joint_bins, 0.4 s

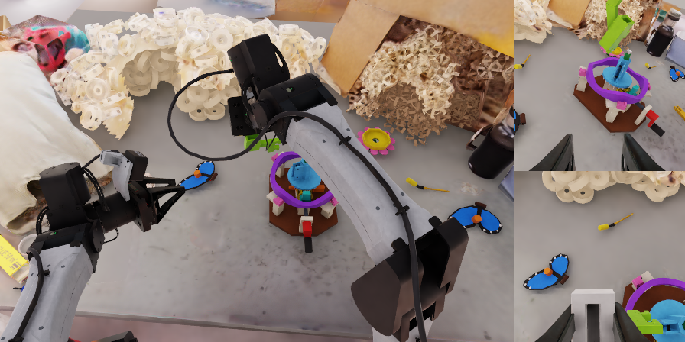R joints 38 113 122 -55 12 14, 432 64 292, 67 26 -70, 34 -94 -2, 23. L joints 24 59 34 -7 63 12, 296 197 217, 71 -66 -24, -60 -75 29, 33. Camera -66 -12 752, 62 8 -78, 13 -99 0

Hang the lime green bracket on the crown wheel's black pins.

122 147 156 106 119 120 0 133 124 119 145 130 146 89
